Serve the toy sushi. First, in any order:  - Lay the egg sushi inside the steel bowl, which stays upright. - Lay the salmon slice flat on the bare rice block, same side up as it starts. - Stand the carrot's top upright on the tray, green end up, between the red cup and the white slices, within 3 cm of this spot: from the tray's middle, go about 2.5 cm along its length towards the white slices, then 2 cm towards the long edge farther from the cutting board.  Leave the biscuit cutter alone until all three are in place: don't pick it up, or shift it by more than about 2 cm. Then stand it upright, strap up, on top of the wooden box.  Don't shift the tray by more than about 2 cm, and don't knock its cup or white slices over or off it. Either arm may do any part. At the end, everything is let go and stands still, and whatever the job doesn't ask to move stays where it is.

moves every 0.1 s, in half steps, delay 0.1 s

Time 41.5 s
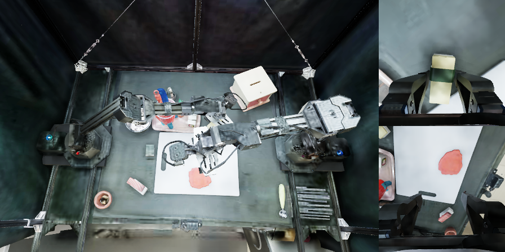C568 R508689292481598499516502401067 L534741347510599513424499565036

L500370496500500489490
L484350498502502490490
L446352499501502492490
L413366501500504494490
L389376501500504494490
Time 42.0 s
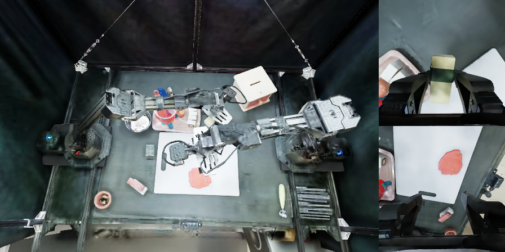C568 R508689292481598499516502401067 L527723347510599512425499567036

L378384506500504496490
L365398507499504497490
L360406504499506497490
L354416502499506497490
L350424501
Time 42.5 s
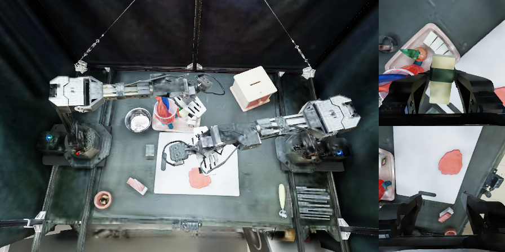C568 R508689292481598499516502401067 L502706347510599512429499570036

L345438503501502498490
L343448502
L341476501
L340498500498496499490
L361546501497494501490
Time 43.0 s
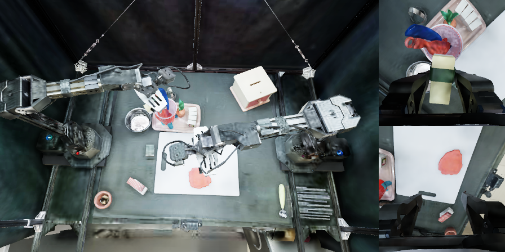C568 R508689292481598499516502401067 L466694348511599512431499573036

L383584499497494501490
L421620497
L451636497497500501490
L476630496
L486616498
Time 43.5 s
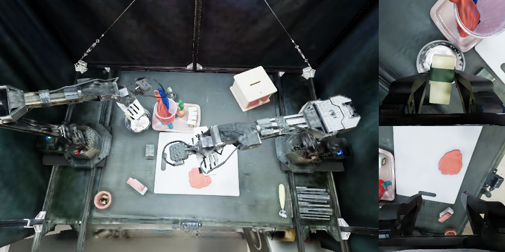C568 R508689292481598499516502401067 L446715348511599511430499572036

L492596499
L492582499
L494560500
L496546500500496500490
L494530500
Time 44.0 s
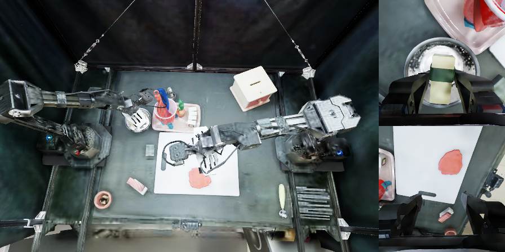C568 R508689292481598499516502401067 L446733348511599511431499573036

L496520498
L494514498
L494512498
L493510497
L494508498
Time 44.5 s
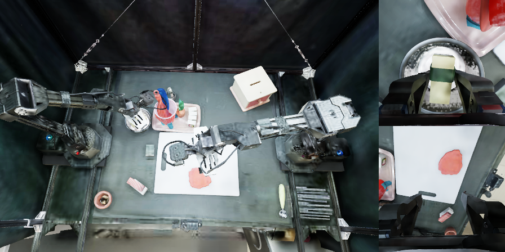C568 R508689292481598499516502401067 L446736348511599512431499573036

L494506498
L493504497
L492504499
L492504499
L494504498
L494504498
L494502500
L494504500
L494504498
L494504498
L494502500
L494504500
L494504498
L494504500
L496502500
L494504498
L494504498
L494504500
L494504498
L494504498
L494504500
L494504498
L494502498
L494504498499496502514
L494504500499496502512
